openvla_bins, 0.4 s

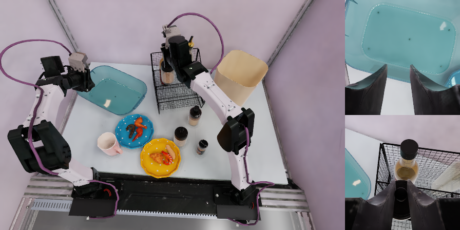R -25 -263 813, -33 -62 71, 94 -29 18, 15. L -386 -148 845, 22 -36 91, 96 25 -13, 31. Camera 864, 2 -51 -86

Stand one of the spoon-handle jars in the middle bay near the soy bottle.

127 142 152 129 128 128 1 128 128 128 128 128 128 88
